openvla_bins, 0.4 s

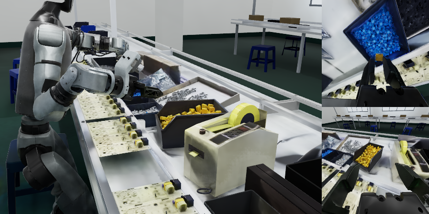R -33 -45 846, 70 8 71, 67 28 -69, 82. L -163 -96 1429, 4 95 30, -24 31 -92, 16. Camera 467, 0 -95 -33

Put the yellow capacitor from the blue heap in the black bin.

128 128 128 128 128 128 255 138 130 111 127 136 122 0
